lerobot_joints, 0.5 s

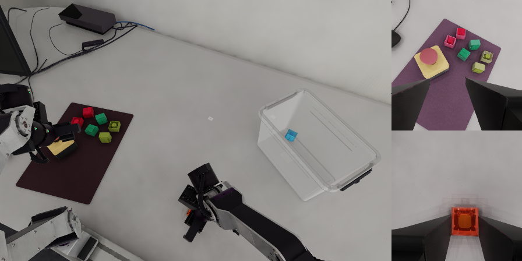R joints 54 114 63 -20 -10 -28, 206 52 17, 2 34 -94, 100 -8 0, 31. L joints 43 62 41 -41 0 1, 192 470 152, 36 34 -87, 68 -73 -1, 52. Camera 34 -34 729, 50 24 -83, 44 -90 0
{"right_j1.pos": 54.2, "right_j2.pos": 114.2, "right_j3.pos": 63.0, "right_j4.pos": -20.3, "right_j5.pos": -9.9, "right_j6.pos": -28.3, "right_grip.pos": 35, "left_j1.pos": 42.8, "left_j2.pos": 61.6, "left_j3.pos": 41.5, "left_j4.pos": -40.5, "left_j5.pos": 0.2, "left_j6.pos": 0.7, "left_grip.pos": 59}

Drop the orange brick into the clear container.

{"right_j1.pos": 53.8, "right_j2.pos": 109.0, "right_j3.pos": 64.1, "right_j4.pos": -26.4, "right_j5.pos": -9.7, "right_j6.pos": -28.8, "right_grip.pos": 0, "left_j1.pos": 42.8, "left_j2.pos": 61.6, "left_j3.pos": 41.5, "left_j4.pos": -40.5, "left_j5.pos": 0.2, "left_j6.pos": 0.7, "left_grip.pos": 60}
